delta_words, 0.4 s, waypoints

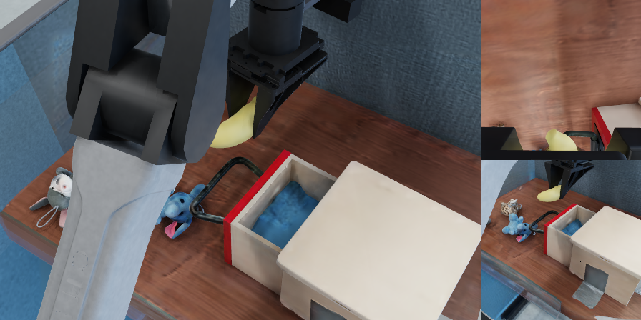R 5 509 464, -2 100 -9, 75 -4 -66, 30. Camera 600, 0 78 62, 100 0 0

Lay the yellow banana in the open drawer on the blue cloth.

R right 47 up 36 near 101 tipnear 1 ccw 8 tipright 7 close 6
